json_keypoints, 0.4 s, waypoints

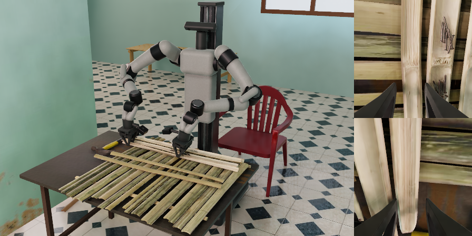R 396 -209 37, -7 -1 -100, 100 -6 -7, 33. L 413 87 43, -8 -25 -97, -100 5 7, 34. Camera 1899 820 831, -84 -42 -34, -45 89 0
{"right": {"points": [404.1, -208.8, 156.4, 369.5, -207.9, 38.5, 422.5, -211.0, 34.9]}, "left": {"points": [421.9, 116.0, 159.3, 385.8, 88.0, 45.2, 439.2, 85.1, 41.6]}}

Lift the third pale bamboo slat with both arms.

{"right": {"points": [408.9, -209.8, 151.4, 374.2, -206.9, 33.4, 428.2, -210.7, 29.9]}, "left": {"points": [429.7, 115.0, 154.5, 393.8, 87.9, 40.0, 447.8, 84.9, 36.6]}}
